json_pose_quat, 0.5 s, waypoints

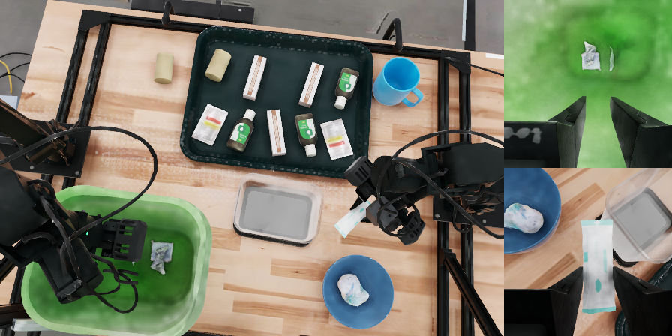R -77 -215 130, -27 41 -87, 66 74 14, 28. L -191 236 232, 0 -20 -98, 2 98 -20, 22. Camera -222 -1 953, 25 2 -97, 12 -99 1
{"right": {"position": [-0.077, -0.215, 0.130], "rotation": [0.206, -0.327, -0.909, -0.154], "gripper": 0.028}, "left": {"position": [-0.191, 0.236, 0.232], "rotation": [0.003, 0.010, 0.995, -0.103], "gripper": 0.022}}

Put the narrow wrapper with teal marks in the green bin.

{"right": {"position": [-0.092, -0.157, 0.214], "rotation": [0.206, -0.418, -0.848, -0.253], "gripper": 0.000}, "left": {"position": [-0.174, 0.232, 0.324], "rotation": [-0.005, 0.024, 0.948, -0.319], "gripper": 0.023}}
